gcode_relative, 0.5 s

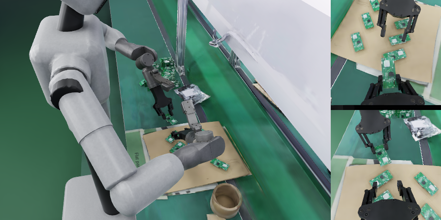R 339 -73 80, -10 80 -59, 99 13 0, 47. L 308 37 78, 28 -58 -77, -90 -44 0, 31. Camera 131 -784 869, 15 73 -67, 98 -20 0

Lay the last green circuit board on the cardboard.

T1 G91 G1 X0.7 Y10.6 Z1.4 A0.9 B-0.1 C4.7 S47.9
T2 G91 G1 X5.3 Y-10.3 Z0.6 A0.2 B0.2 C-6.9 S19.6
